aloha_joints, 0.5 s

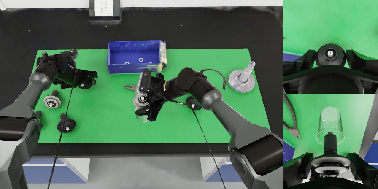R joints 25 115 -89 42 53 -75, 384 3 124, 12 62 -77, -98 20 1, 64. L joints -3 127 -100 -13 51 -1, 503 229 55, 29 -19 -94, -4 98 -21, 65. Camera -2 -5 849, 50 1 -87, 0 -100 -1
[-0.056, 2.224, -1.739, -0.231, 0.890, -0.018, 0.76, 0.435, 2.005, -1.558, 0.734, 0.919, -1.309, 0.75]

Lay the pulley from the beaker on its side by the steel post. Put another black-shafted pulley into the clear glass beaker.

[-0.099, 2.170, -1.763, -0.387, 0.964, -0.321, 0.28, 0.404, 1.951, -1.694, 0.479, 1.068, -1.224, 0.27]
